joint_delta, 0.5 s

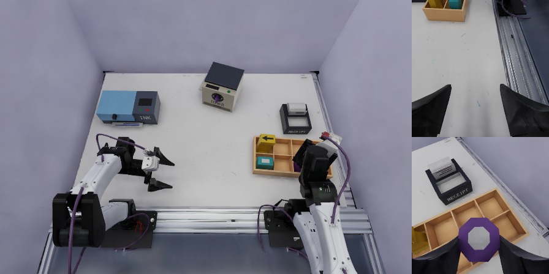R joints 0 25 24 -30 27 17, 205 -369 141, 76 -46 -46, -53 -85 -2, 58. L joints 0 65 32 -58 74 93, 141 146 116, -3 -96 -27, -100 3 0, 81. Camera -150 10 957, 47 1 -88, 0 -100 -1

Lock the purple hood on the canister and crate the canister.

R500497498502500499527 L500500500500500500501
